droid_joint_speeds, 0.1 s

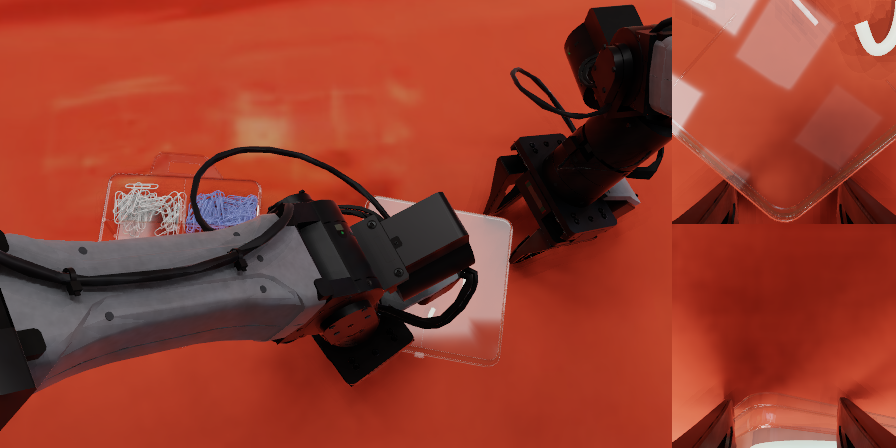R joints 7 112 66 -53 -25 73, 285 -204 15, -19 41 -89, -93 -38 3, 51. L joints -64 117 77 -40 -2 -8, 187 -51 15, 11 -14 -98, -82 -58 -1, 50. Camera 3 -8 712, 38 -3 -92, -1 -100 3

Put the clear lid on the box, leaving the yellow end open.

[0.17, -0.13, 0.44, -0.47, -0.05, 0.22, 0.49, 0.05, -0.14, 0.07, -0.35, 0.02, 0.05, 0.49]
